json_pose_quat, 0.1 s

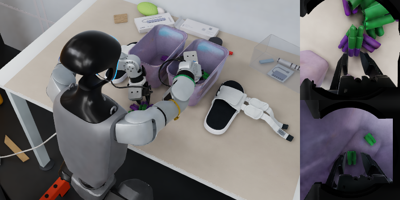R 455 -71 47, 55 28 -79, 57 -81 11, 40. L 273 26 21, -3 -31 -95, -45 85 -26, 29. Camera -405 -450 929, 57 37 -74, 55 -83 0
{"right": {"position": [0.455, -0.071, 0.047], "rotation": [0.047, -0.896, -0.302, -0.322], "gripper": 0.040}, "left": {"position": [0.273, 0.026, 0.021], "rotation": [0.052, 0.228, -0.961, 0.146], "gripper": 0.029}}

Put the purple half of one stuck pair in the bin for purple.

{"right": {"position": [0.453, -0.071, 0.063], "rotation": [0.036, -0.889, -0.326, -0.321]}, "left": {"position": [0.273, 0.026, 0.028], "rotation": [0.053, 0.227, -0.961, 0.147], "gripper": 0.000}}
